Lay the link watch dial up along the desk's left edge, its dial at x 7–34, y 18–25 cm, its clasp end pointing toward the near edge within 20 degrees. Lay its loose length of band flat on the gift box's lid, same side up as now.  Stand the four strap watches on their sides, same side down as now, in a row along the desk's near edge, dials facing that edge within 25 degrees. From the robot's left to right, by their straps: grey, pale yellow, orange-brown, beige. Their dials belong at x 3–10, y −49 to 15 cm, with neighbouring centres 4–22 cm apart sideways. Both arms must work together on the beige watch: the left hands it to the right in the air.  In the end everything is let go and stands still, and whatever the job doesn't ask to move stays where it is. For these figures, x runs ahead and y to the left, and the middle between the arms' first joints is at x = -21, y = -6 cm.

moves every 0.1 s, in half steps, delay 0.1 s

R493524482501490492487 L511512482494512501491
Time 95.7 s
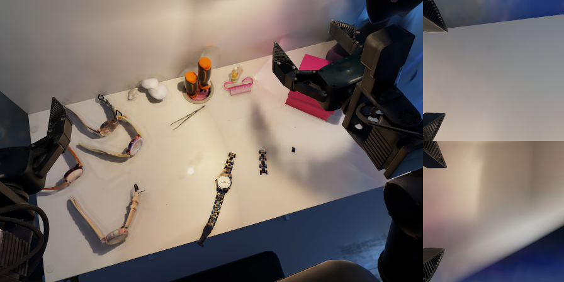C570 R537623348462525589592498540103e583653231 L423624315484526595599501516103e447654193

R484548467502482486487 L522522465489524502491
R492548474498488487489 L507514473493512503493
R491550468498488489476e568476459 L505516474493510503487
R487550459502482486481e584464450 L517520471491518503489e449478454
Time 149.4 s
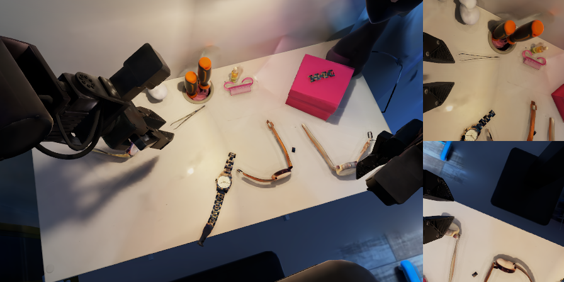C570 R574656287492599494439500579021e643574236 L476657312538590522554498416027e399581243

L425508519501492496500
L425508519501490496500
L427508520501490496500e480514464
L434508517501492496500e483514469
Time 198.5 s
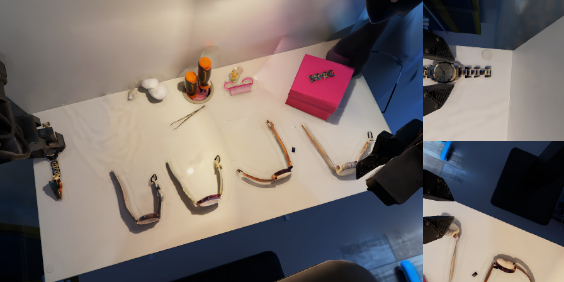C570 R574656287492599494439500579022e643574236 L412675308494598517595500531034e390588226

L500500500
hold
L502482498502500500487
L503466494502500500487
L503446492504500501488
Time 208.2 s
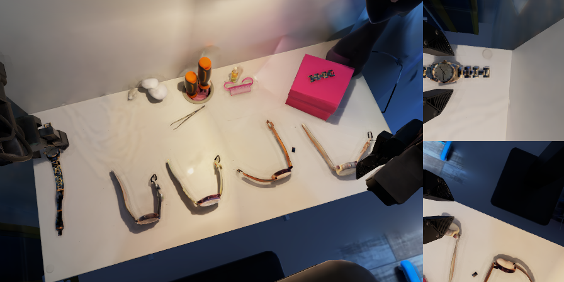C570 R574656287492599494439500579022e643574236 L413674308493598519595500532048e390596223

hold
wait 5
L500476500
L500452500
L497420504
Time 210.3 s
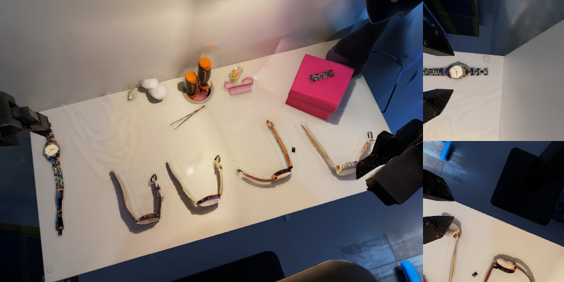C570 R574656287492599494439500579022e643574236 L414652308493598519595500532048e389587223

hold
hold
hold
hold
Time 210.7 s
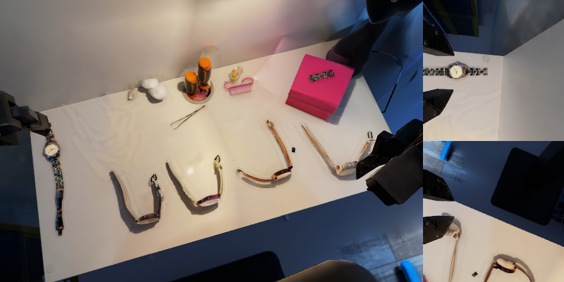C570 R574656287492599494439500579022e643574236 L414652308493598519595500532048e389587223

hold
hold
hold
hold
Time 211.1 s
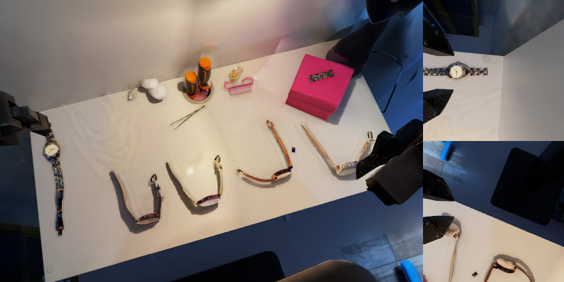C570 R574656287492599494439500579022e643574236 L414652308493598519595500532048e389587223

done
